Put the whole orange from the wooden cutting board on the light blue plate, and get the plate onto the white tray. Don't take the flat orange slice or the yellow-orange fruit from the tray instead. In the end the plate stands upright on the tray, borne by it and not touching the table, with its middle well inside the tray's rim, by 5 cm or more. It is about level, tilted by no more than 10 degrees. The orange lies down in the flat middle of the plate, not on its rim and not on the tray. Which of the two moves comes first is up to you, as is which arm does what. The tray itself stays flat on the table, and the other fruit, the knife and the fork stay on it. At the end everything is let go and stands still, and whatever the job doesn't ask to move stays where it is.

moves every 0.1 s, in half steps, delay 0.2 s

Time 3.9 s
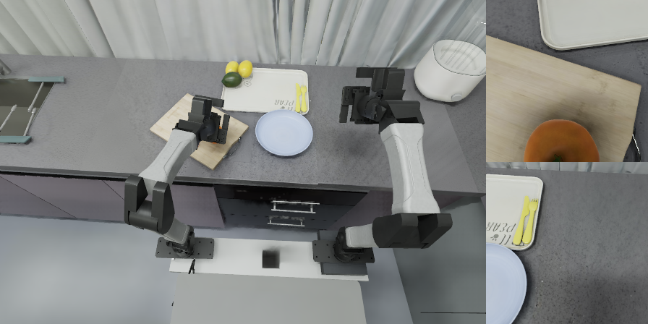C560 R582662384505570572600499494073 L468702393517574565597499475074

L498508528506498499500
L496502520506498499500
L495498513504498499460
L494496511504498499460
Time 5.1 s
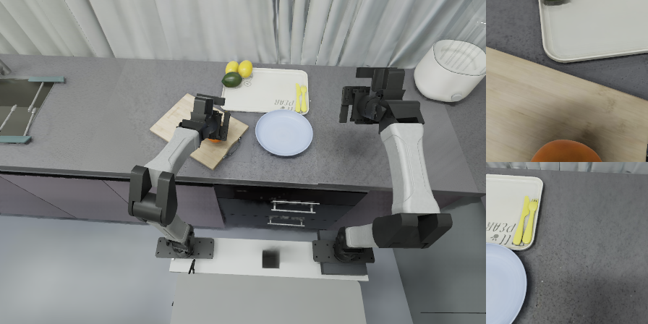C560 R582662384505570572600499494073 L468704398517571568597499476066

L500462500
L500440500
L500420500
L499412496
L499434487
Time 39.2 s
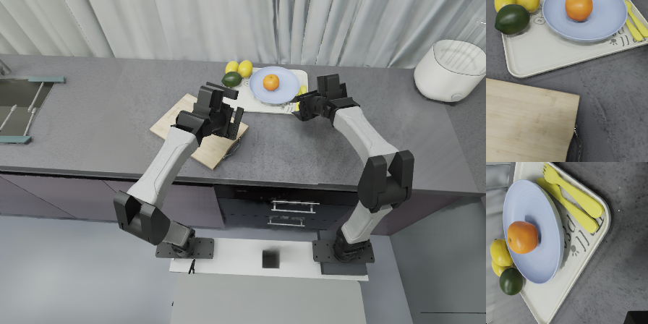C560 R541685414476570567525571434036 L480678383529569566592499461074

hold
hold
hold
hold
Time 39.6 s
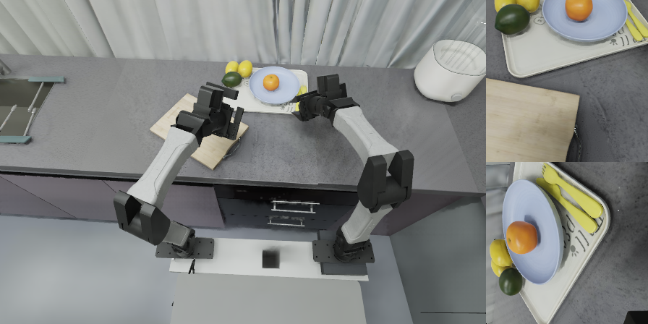C560 R541685414476570567525571434036 L480678383529569566592499461074

done
